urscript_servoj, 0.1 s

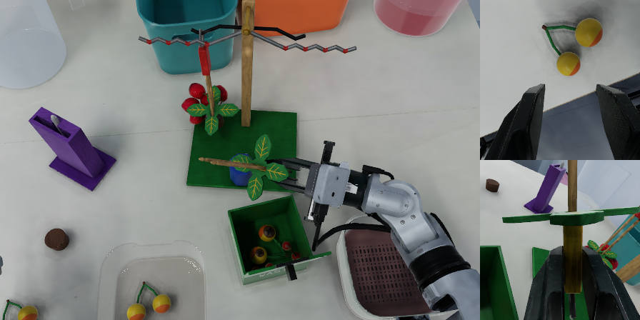R joints -40 -61 39 19 42 -32 46, 338 -99 141, 40 91 -13, 82 -30 49, 12. L joints -82 106 -84 -19 -65 68 -33, 172 309 76, 0 0 -100, -49 -87 0, 41. Camera 80 -32 682, 45 -4 -89, -9 -100 0
servoj([-0.6978, -1.0658, 0.6729, 0.3301, 0.7354, -0.5603, 0.8021]) # right
rq_move(219) # right
servoj([-1.4232, 1.8570, -1.4683, -0.3363, -1.1407, 1.1940, -0.5786]) # left
rq_move(129) # left

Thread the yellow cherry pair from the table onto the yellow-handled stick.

rq_move(255) # right
servoj([-1.4146, 1.8507, -1.4739, -0.3314, -1.1497, 1.1873, -0.5654]) # left
rq_move(130) # left
